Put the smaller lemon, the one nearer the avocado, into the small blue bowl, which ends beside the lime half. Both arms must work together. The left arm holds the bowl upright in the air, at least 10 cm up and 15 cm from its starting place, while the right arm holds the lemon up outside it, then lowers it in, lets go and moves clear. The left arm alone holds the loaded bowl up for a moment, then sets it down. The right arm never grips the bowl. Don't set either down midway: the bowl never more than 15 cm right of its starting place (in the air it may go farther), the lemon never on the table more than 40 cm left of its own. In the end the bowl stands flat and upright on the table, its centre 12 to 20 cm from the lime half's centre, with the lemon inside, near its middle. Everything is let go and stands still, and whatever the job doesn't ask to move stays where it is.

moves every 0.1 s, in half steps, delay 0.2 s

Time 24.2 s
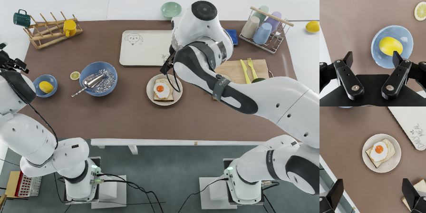C565 R507695386475595517558500581087e601642284 L320748414523597502597478488080e379648324

L491476468490496505500
L491476468490496505500
L492476472492498504500
L495478482
L499484489
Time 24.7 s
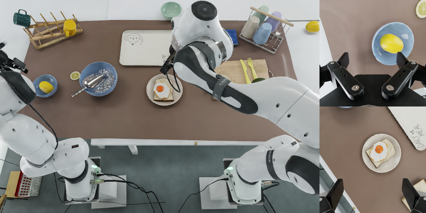C565 R507695386475595517558500581087e601642284 L319747412522598500597478490087e379648324

L503494497
L504500501
L504506501
L504506501
L502506501
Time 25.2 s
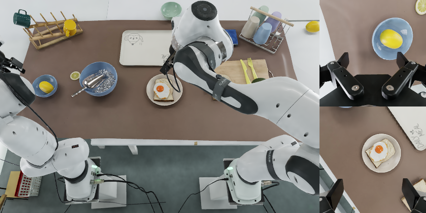C565 R507695386475595517558500581087e601642284 L318743410521598498597479491087e380647322

L500506500
L498506499
L498506499
L498506499
L500506500
L499504502
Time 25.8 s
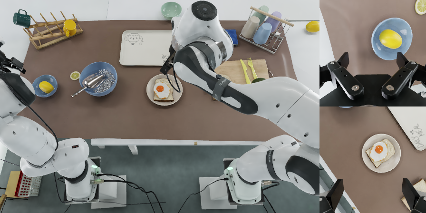C565 R507695386475595518558500581087e601642284 L319744410521598498597479491087e380647322

L499502504
L497500503
L497500503
L497500503
L497500503
L497500503
L497500503
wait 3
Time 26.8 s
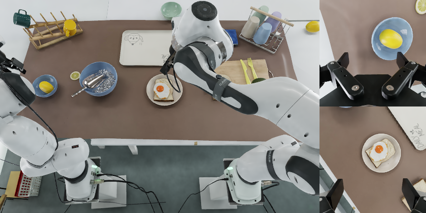C565 R507695386476595518558500581087e601642284 L319744410521598498597479491087e380647322

hold
hold
hold
hold
hold
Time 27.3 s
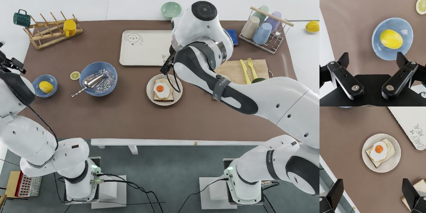C565 R507695386476595518558500581087e601642284 L319744410521598498597479491087e380647322

hold
hold
hold
hold
hold
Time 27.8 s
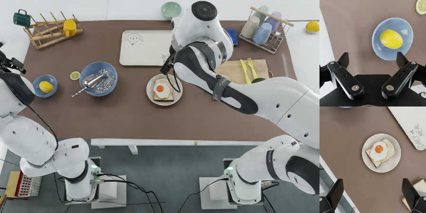C565 R507695386476595518558500581087e601642284 L319744410521598498597479491087e380647322

hold
hold
hold
hold
hold
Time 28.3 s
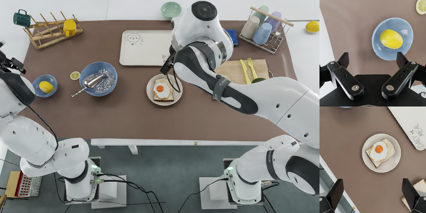C565 R507695386476595518558500581087e601642284 L319744410521598498597479491087e380647322

done
